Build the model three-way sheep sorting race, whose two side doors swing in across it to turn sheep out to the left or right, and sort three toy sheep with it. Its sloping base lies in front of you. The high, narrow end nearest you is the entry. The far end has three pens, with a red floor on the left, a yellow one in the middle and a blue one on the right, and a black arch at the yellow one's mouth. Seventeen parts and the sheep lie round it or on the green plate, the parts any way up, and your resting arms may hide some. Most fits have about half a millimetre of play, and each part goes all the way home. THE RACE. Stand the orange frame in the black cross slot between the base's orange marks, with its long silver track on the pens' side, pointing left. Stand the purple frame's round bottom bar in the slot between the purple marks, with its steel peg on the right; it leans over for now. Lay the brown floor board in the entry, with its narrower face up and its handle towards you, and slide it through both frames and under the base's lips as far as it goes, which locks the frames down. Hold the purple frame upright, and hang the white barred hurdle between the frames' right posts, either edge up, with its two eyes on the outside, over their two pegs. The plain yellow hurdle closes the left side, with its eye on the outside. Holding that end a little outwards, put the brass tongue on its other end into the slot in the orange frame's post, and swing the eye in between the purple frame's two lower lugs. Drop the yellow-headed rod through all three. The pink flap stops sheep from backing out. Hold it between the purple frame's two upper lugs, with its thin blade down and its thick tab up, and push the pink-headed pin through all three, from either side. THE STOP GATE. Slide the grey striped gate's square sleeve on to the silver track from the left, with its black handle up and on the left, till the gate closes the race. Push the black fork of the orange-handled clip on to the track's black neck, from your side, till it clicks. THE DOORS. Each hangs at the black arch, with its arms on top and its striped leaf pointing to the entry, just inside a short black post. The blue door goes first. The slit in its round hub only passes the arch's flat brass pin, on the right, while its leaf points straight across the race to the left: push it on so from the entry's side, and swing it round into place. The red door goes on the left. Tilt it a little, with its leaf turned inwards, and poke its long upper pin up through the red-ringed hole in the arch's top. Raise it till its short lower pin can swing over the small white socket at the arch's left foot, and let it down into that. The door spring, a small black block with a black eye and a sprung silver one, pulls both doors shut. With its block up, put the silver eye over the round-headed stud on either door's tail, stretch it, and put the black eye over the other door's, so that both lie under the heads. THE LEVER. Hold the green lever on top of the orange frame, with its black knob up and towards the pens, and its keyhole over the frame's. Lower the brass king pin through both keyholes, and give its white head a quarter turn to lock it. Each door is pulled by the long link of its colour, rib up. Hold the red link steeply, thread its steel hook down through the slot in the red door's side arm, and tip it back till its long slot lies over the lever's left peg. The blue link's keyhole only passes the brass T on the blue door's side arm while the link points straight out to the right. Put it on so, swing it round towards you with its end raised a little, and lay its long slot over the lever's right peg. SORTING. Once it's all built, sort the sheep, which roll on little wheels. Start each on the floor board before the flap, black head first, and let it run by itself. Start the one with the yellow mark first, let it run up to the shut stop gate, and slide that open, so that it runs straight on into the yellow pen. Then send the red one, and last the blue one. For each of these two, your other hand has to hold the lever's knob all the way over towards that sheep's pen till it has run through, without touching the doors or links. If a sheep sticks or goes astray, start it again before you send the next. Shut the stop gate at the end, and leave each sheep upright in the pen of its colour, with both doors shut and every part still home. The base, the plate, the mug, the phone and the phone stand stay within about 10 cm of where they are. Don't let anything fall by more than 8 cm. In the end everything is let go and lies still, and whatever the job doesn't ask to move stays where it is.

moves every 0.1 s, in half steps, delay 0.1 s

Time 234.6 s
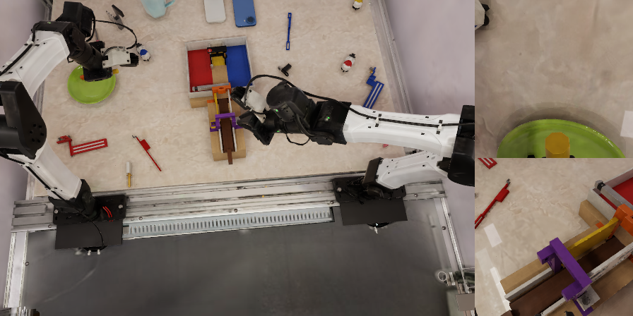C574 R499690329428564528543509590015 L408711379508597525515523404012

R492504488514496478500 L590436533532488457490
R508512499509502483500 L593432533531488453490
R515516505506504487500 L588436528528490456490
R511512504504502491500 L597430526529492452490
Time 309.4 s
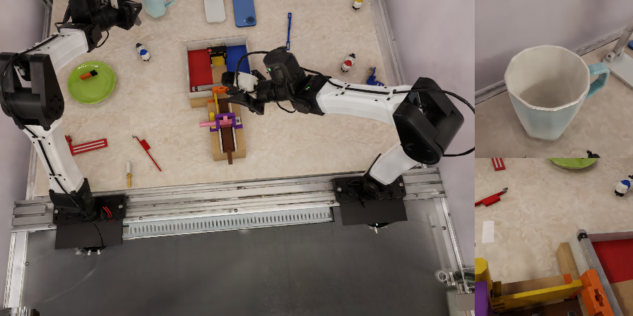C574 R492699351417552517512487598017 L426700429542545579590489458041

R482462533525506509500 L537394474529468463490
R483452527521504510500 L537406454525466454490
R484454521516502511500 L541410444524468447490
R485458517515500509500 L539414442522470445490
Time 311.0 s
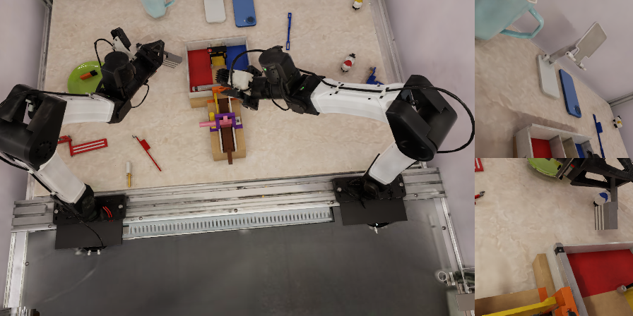C574 R489695355415548524514477596017 L444700391538525589555416500042

L493460430499486437490
L491460429499486437490
L488460431499486437490
L486464432501488439490
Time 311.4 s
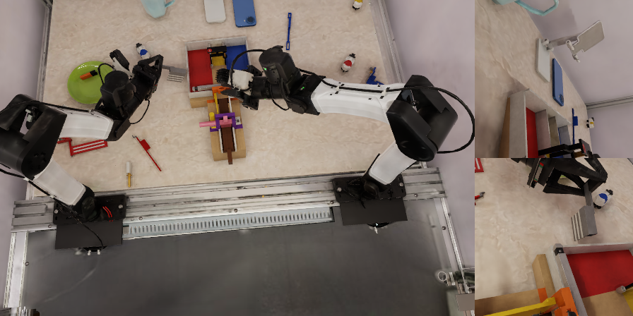C574 R489694355415547524514477596017 L444702379540524589533406511042

L486468434500488443490
L487468441504490448490
L487464447505490452490
L491466460507490461490
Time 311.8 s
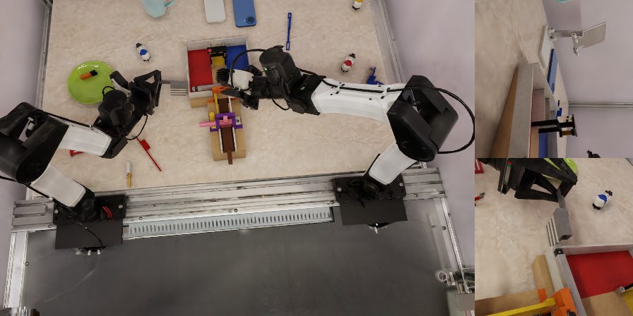C574 R489694355415547524514477596017 L444705370541523588515403518042

L493468470510490467490
L493466482513492476490
L494478489511492484490
L493490493510494490490
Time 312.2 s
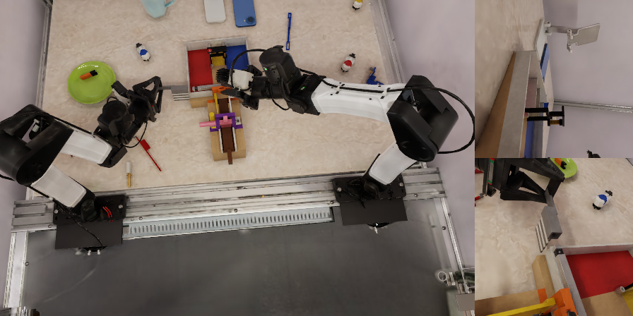C574 R489694355415547524514477596017 L444704366542518589502402519042

L496496491509494494490
L496498491509496496490
L496494491509496496490
L496496491507496497490
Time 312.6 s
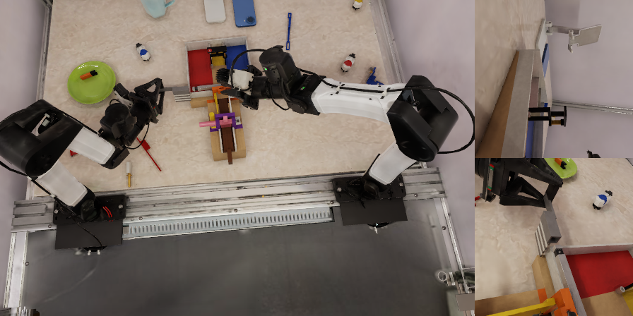C574 R489694355415547524514477596017 L445706366542517589500402519042

L494498491506496499490
L494498491
L492496490
L492496490
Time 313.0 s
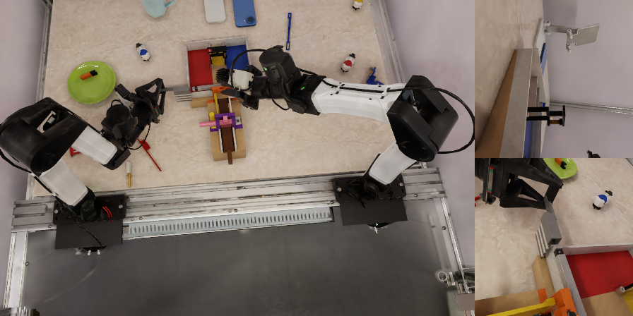C574 R489694355415547524514477596017 L446706366542516589499402518042

L492496490
L492496490
L491496492
L492498497
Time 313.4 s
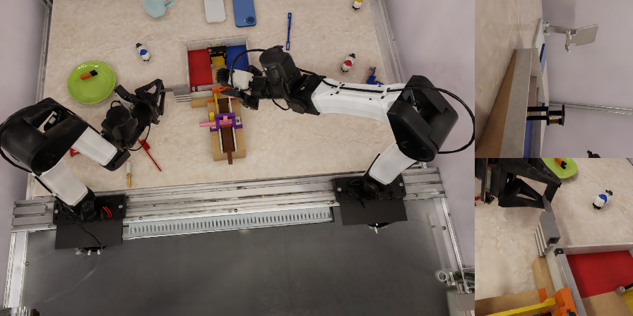C574 R489694355415547524514477596017 L445706365541515590498402517042

L496498499
hold
hold
hold
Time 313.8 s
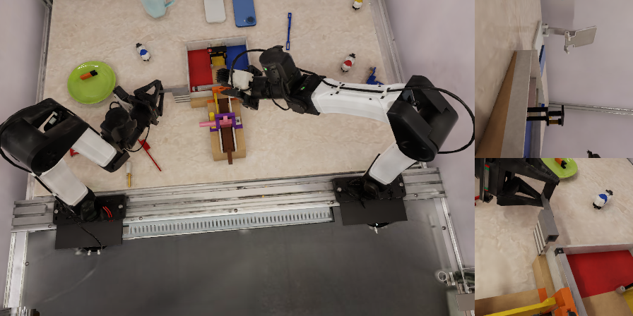C574 R489694355415547524514477596017 L445706365541515590499401517042

L502498500
L504500501
L508498501
L510498502498498498490
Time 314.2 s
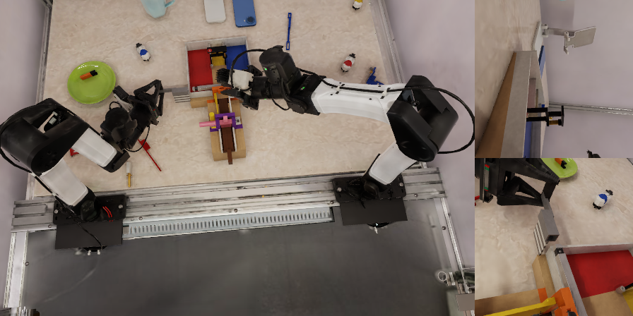C574 R489694355415547524514477596017 L444706365540515590499401516042

L513498505
L517496505
L515496507
L511496508
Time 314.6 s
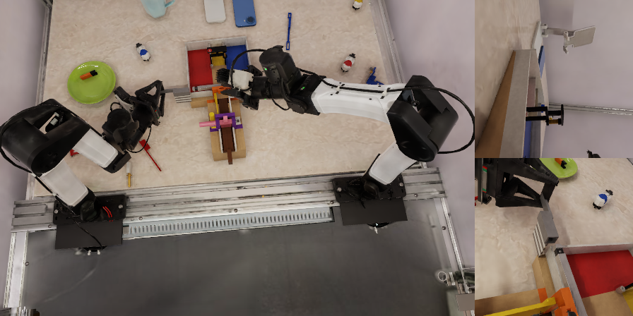C574 R489694355415547524514477596017 L446706364540515591500401516042

L507498507
L507498507
L507498507
L507498507
L505498507
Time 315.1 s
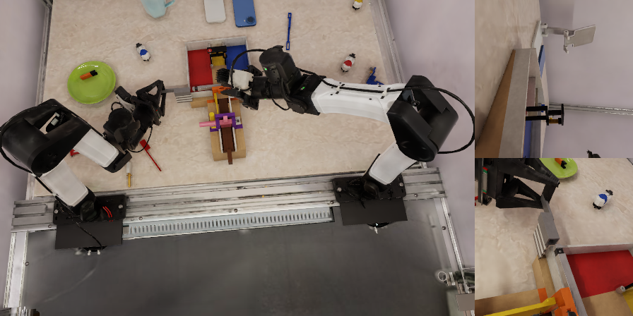C574 R489694355415547524514477596017 L446706365539515591500401516042

L504498503
hold
L502496500
L502496500
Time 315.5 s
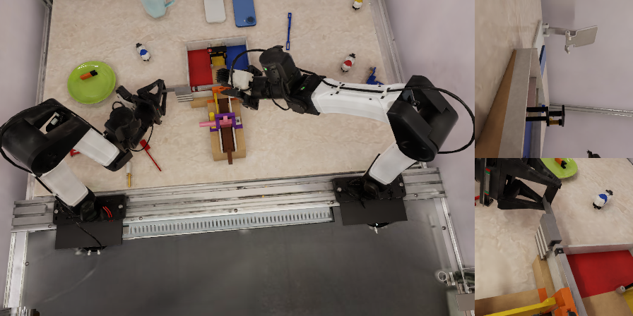C574 R489694355415547524514477596017 L447706365539516591499402518042

L502496500
L500496500
L500494500
L500496500
L500496500
L500496500
L500492500
L498490502502502498490
L500490502
L498492502
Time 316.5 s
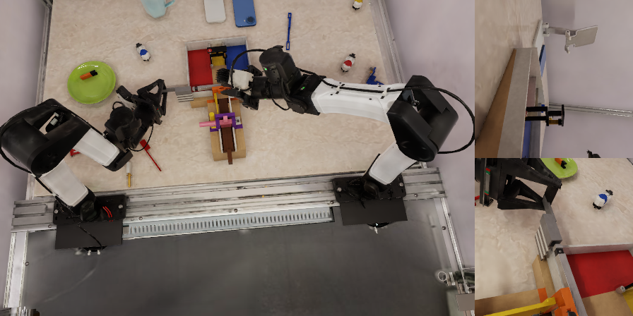C574 R489694355415547524514477596017 L447706365540515591498402517042

L502494498
L502498498
L502496500
hold
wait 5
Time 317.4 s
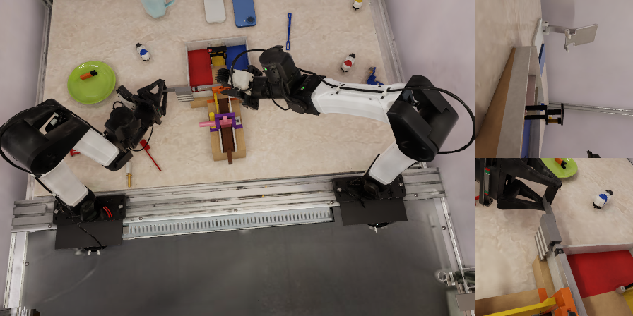C574 R489694355415547524514477596017 L447706365540515590498402518042

hold
hold
hold
hold
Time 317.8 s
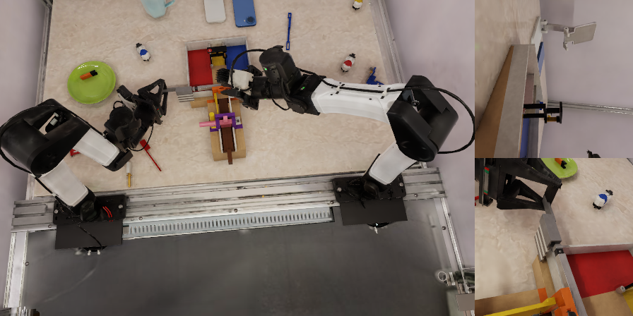C574 R489694355415547524514477596017 L447705365541515590498401517042

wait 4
L496504501
L491506504
L491506502
L496508501
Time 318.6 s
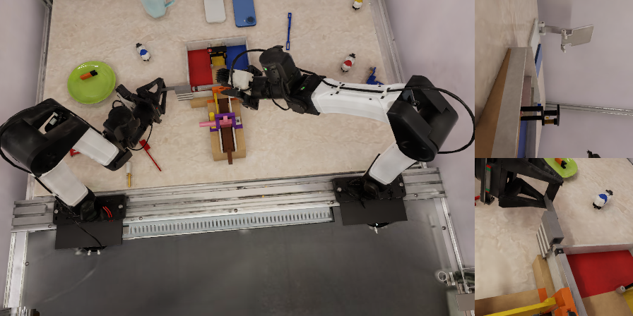C574 R489694355415547524514477596017 L446704366540514591497401516042

L503510494
L507510493
L507510493
L505510493
L503510494
L503510496
L503510494
L503510494
L503510496
L503510496
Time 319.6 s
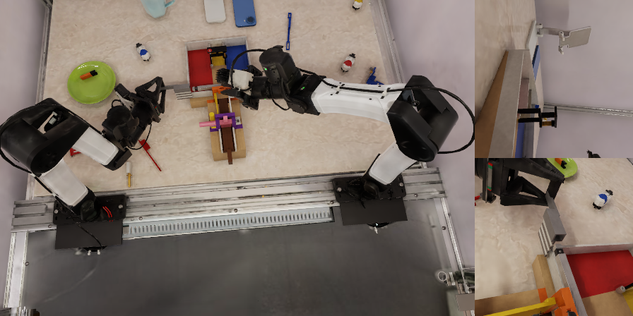C574 R489694355415547524514477596017 L446704366540513591497401515042

L501510496
L501510496
L498510498
L498508498
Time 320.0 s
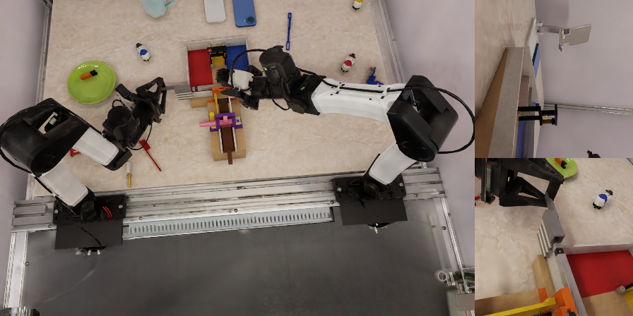C574 R489694355415547524514477596017 L447704366541513590497401516042

L496508499
L498508500
L498504500
L498504500
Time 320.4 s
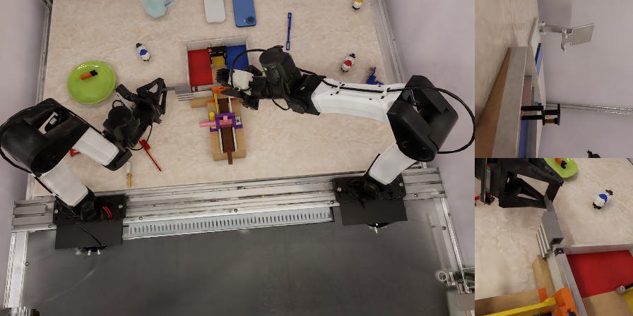C574 R489694355415547524514477596017 L447705366541514590498401516042

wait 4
L502500498
L504500499
L506498499
L506498501
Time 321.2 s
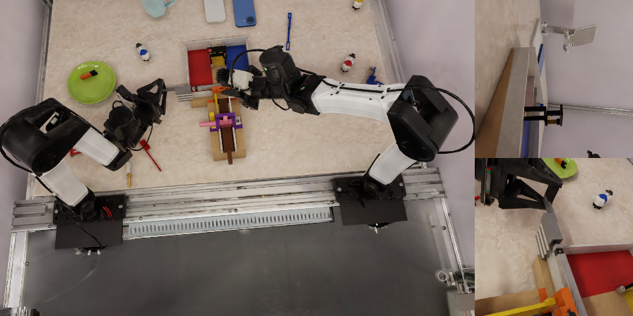C574 R489694355415547524514477596017 L447706365540515590498401517042

L506496501
L506496503
L508496503
L508496503
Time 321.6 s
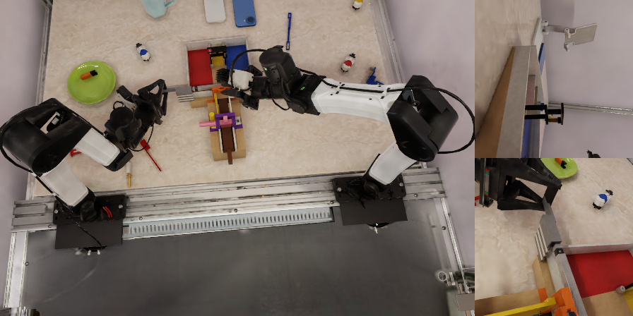C574 R489694355415547524514477596017 L447706365540515590499401517042

L509496504
L511494504
L511494504
L513496505
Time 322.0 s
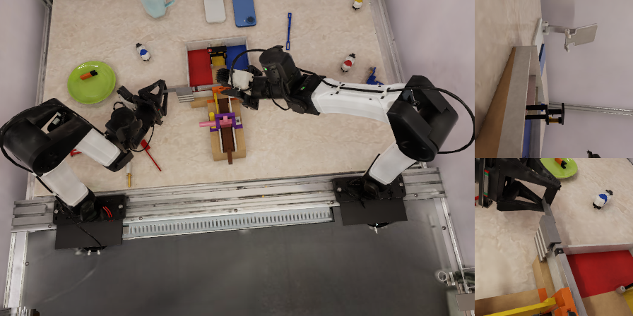C574 R489694355415547524514477596017 L447706365540515590499401517042

L513496506
L513496506
L515494507
L515494505
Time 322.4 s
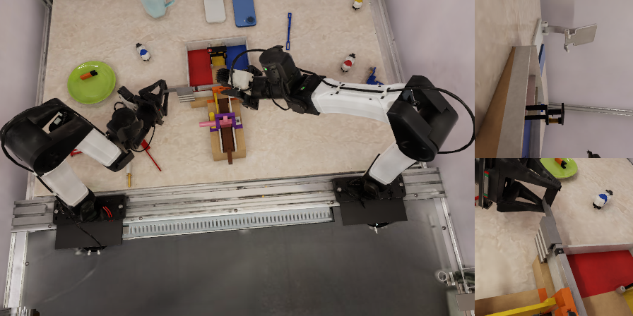C574 R489694355415547524514477596017 L448706365539515591499401517042

L515494505
L515494505
L513494506
L513496506
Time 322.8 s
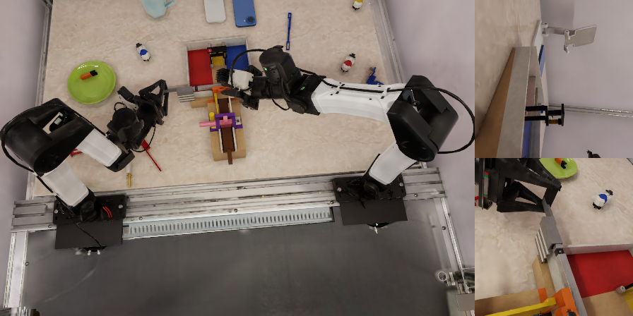C574 R489694355415547524514477596017 L448706365538515591499401517042

L515494505
L513494505
L512496502
L510496500
L510496500
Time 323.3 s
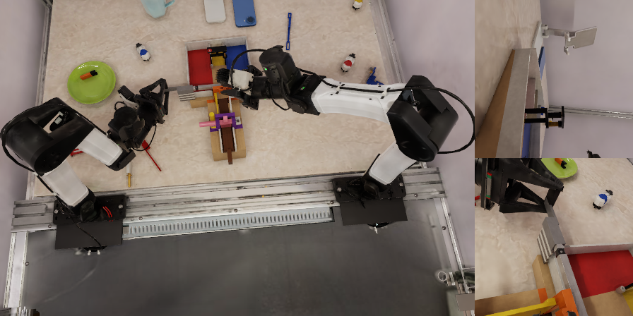C574 R489694355415547524514477596017 L448706366538515591499401517042

L510496500
L510496500
L510496500
L509496498
L507496497
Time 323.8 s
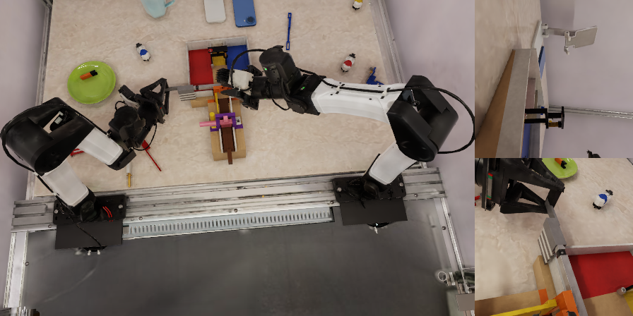C574 R489694355415547524514477596017 L448706366538515591499401517042

L507496497
L507496497
L507496497
L507496497
L507496497
L505496497
L505496497
L505496497
L505496497
L505496497
L502496498
L498496498
L496496499
L494496499
L494496499
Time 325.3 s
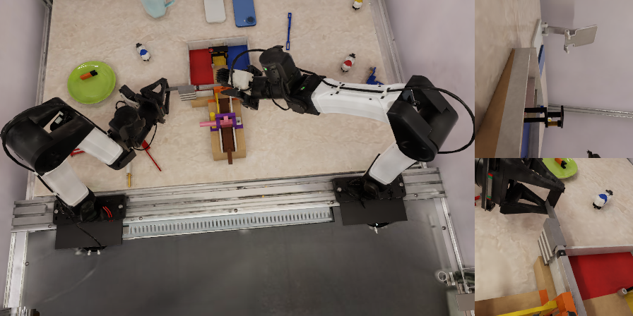C574 R489694355415547524514477596017 L449706366539515591498401517042

L492494499
L490494498502502502490
L488494498
L486494499
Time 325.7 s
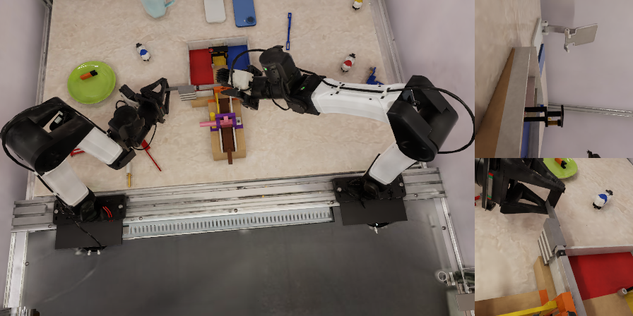C574 R489694355415547524514477596017 L449706366540515590498402517042

L482492499
L482492499
L482494497
L482494497
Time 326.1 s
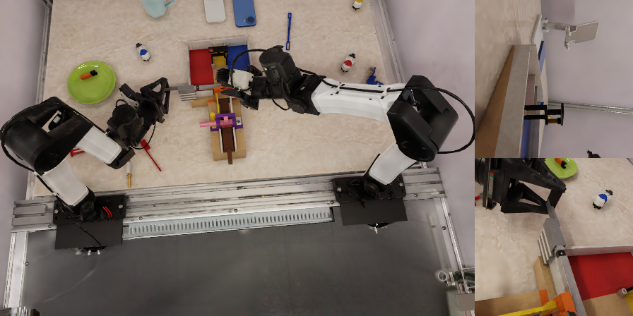C574 R489694355415547524514477596017 L449706366541515590498402518042

L484494497
L484494497
L484494497
L484496497
L484498499
L483504503500492502490
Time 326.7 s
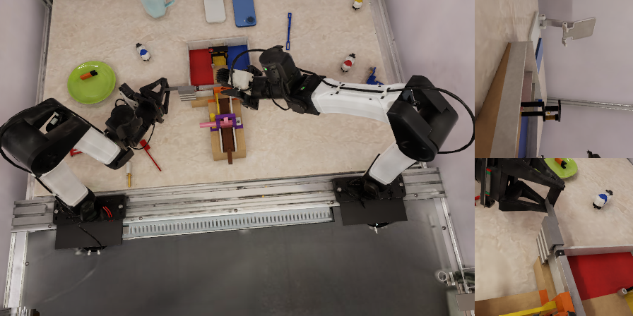C574 R489694355415547524514477596017 L449704366543514589499401516042

L485506503500492502490
L485506505500492502490
L485504505500492502490
L487504506500492502490
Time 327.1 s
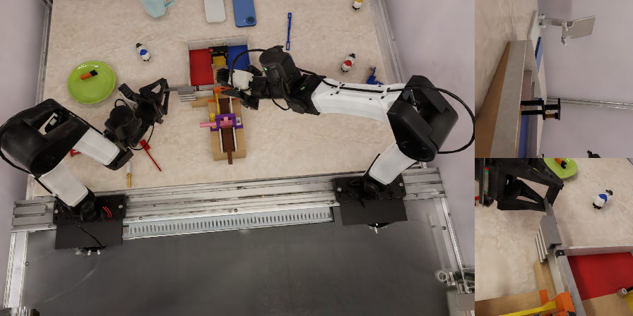C574 R489694355415547524514477596017 L449704365543514589499401516042

L489504506500492502490
L491504504500494502490
L491504506500494500490
L491504504
L493504503
L495506503
L496508501
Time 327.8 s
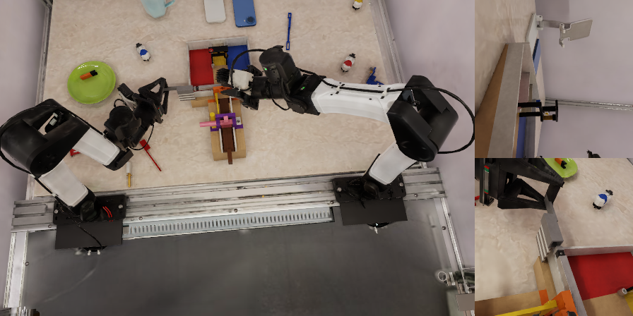C574 R489694355415547524514477596017 L448704365542513590498401515042

L498510502
L498508500
L498506500
hold
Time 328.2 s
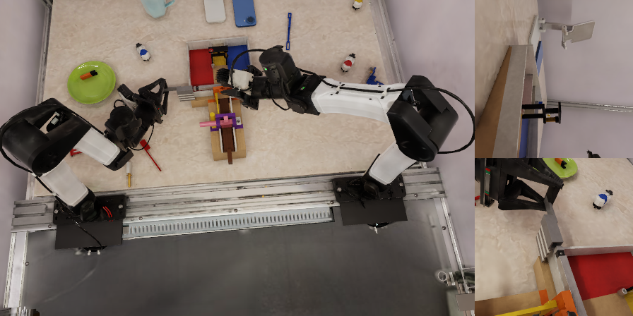C574 R489694355415547524514477596017 L448705365541514590499401516042

hold
hold
L500498500
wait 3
L502498502
hold
hold
L502496502502500500490
L502498502
L502498502
L504498503
L504498503
L506498503
L508498503
L510500502
L510500500
L510502500
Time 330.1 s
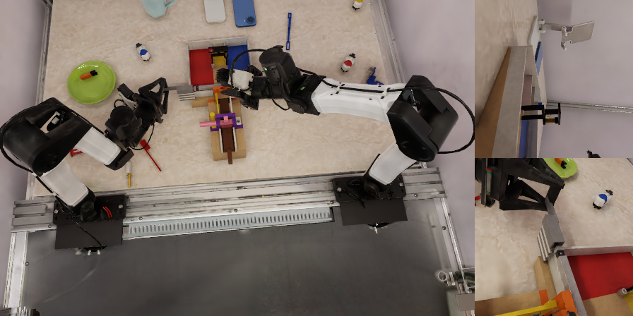C574 R489694355415547524514477596017 L448705366541514590499401516042

L508500501
L510500500
L513500498
L513498498
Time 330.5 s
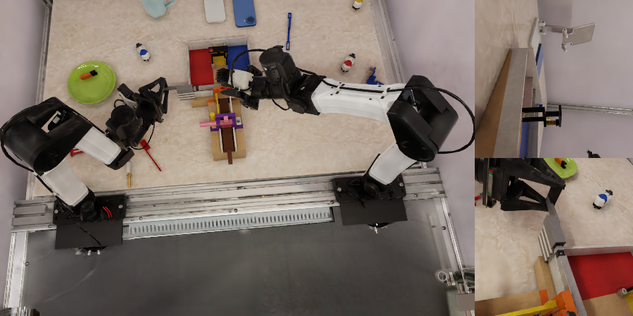C574 R489694355415547524514477596017 L448705366540514591499401516042

L514498499
L511500498
L511500498
L511502498
